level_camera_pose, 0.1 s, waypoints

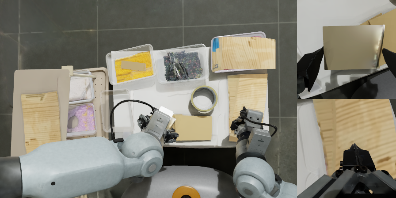R 201 884 -20, 11 82 56, 98 0 -20, 0. L -82 842 -70, 4 99 16, 89 4 -46, 80. Camera 910, -15 99 1, 99 15 0
R550721245511582556598500480000 L480710232504599516589504454080

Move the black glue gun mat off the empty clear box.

L490712230502599516594503467067
